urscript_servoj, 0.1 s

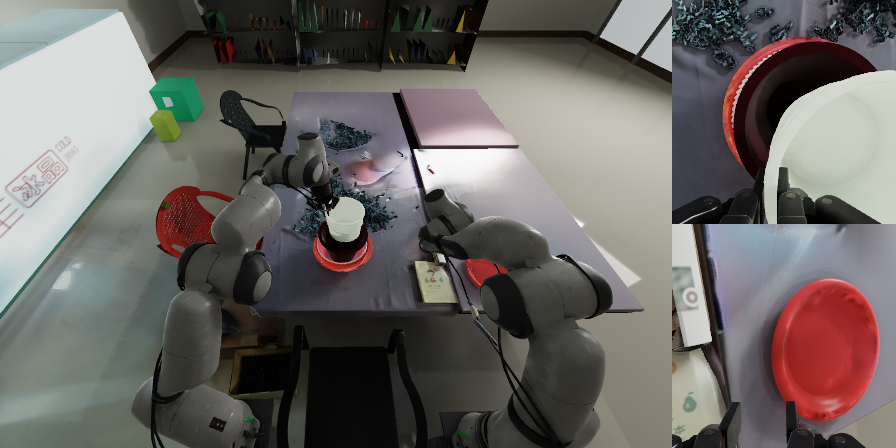R joints 23 24 -19 -107 -27 121 27, 614 -422 159, -2 -51 -86, -7 -86 51, 36. L joints -18 36 -6 -65 -5 103 -21, 694 130 277, -1 -14 -99, 4 -99 14, 11. Camera -73 58 1096, 65 3 -76, 4 -100 0
servoj([0.4002, 0.4188, -0.3384, -1.8684, -0.4631, 2.1162, 0.4707]) # right
rq_move(152) # right
servoj([-0.3060, 0.6364, -0.1019, -1.1410, -0.0844, 1.8051, -0.3619]) # left
rq_move(223) # left

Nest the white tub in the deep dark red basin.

servoj([0.4381, 0.5245, -0.3976, -1.9298, -0.6699, 2.1745, 0.5989]) # right
rq_move(151) # right
servoj([-0.3250, 0.6785, -0.0877, -1.0580, -0.0569, 1.7561, -0.3943]) # left
rq_move(255) # left
